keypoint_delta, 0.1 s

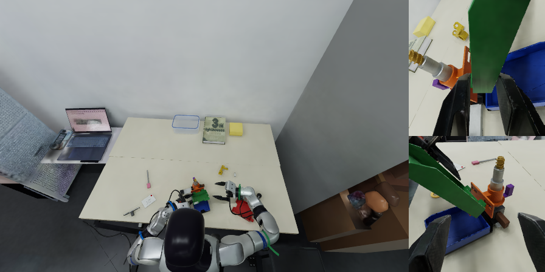R 42 893 329, -95 26 19, 19 -2 98, 60. L -83 922 302, 74 37 56, 27 59 -76, 20. Camera 1021, -2 79 62, 100 2 0

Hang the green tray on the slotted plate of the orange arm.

R503501499499500503500501503 L500503501492497511504521481
